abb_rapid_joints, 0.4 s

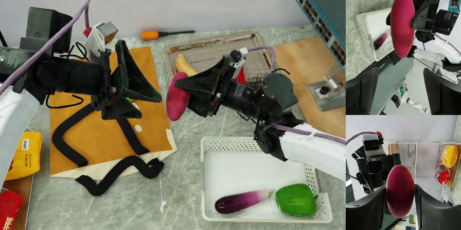R joints 25 99 51 54 -38 98, 360 0 271, 47 88 10, -2 12 -99, 41. L joints -16 98 104 -64 51 -32, 307 73 312, 13 -84 -53, -5 -54 84, 72. Camera 21 38 804, 46 -3 -89, -8 -100 -1
T_ROB_R: MoveAbsJ [24.6,99.0,50.8,54.2,-38.2,98.3], vmax, fine, tool0;
T_ROB_R: g_MoveTo 41.5;
T_ROB_L: MoveAbsJ [-15.6,98.4,104.0,-64.0,51.0,-31.8], vmax, fine, tool0;
T_ROB_L: g_MoveTo 72.3;

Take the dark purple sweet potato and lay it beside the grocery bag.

T_ROB_R: MoveAbsJ [24.8,98.7,51.1,54.7,-38.4,98.1], vmax, fine, tool0;
T_ROB_R: g_MoveTo 0.0;
T_ROB_L: MoveAbsJ [-20.4,99.0,100.9,-55.3,48.2,-37.6], vmax, fine, tool0;
T_ROB_L: g_MoveTo 73.1;
